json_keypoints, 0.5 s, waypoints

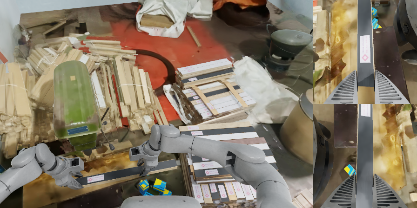R 494 58 319, 8 27 -96, 96 23 14, 44. L 429 338 322, 19 -23 -95, -97 -21 -14, 45. Camera -95 23 1355, 71 -3 -70, -1 -100 3
{"right": {"points": [484.9, 26.3, 434.6, 463.1, 50.9, 314.8, 525.2, 65.8, 323.9]}, "left": {"points": [406.1, 365.9, 436.5, 397.4, 331.0, 317.5, 460.0, 344.9, 326.5]}}

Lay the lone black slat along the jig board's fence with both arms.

{"right": {"points": [485.2, 54.7, 423.9, 484.4, 85.8, 307.5, 503.7, 90.2, 310.3]}, "left": {"points": [411.3, 397.4, 424.9, 423.4, 367.7, 308.8, 442.8, 371.9, 311.5]}}
